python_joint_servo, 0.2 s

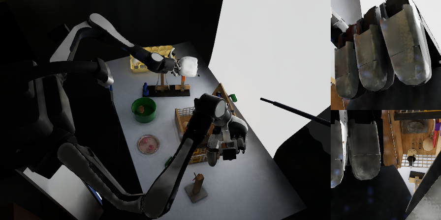R joints 25 -62 69 -22 -87 -79, 427 -314 283, -49 -31 -81, -81 -17 56, 88, tips 28 131 69, 32 15 79, 22 72 5, 35 72 -11, 51 70 -24. L joints 18 -66 65 82 35 14, 541 232 139, 3 8 -100, 94 -35 0, 15, tips 38 -92 70, 37 -49 71, 19 -71 12, 34 -70 -2, 41 -78 -26. Camera 122 -570 1023, 22 56 -80, 93 -37 0
right.servo_j([0.434, -1.083, 1.196, -0.388, -1.518, -1.380])
right.gripper.move(0.088)
right.move_thumb(0.028, 0.131, 0.069)
right.move_index(0.032, 0.015, 0.079)
right.move_middle(0.022, 0.072, 0.005)
right.move_ring(0.035, 0.072, -0.011)
right.move_little(0.051, 0.070, -0.024)
left.servo_j([0.322, -1.146, 1.130, 1.427, 0.604, 0.247])
left.gripper.move(0.015)
left.move_thumb(0.038, -0.092, 0.070)
left.move_index(0.037, -0.049, 0.071)
left.move_middle(0.019, -0.071, 0.012)
left.move_ring(0.034, -0.070, -0.002)
left.move_little(0.041, -0.078, -0.026)

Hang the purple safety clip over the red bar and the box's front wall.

right.gripper.move(0.094)
right.move_thumb(0.029, 0.130, 0.070)
right.move_index(0.032, 0.016, 0.079)
left.gripper.move(0.036)
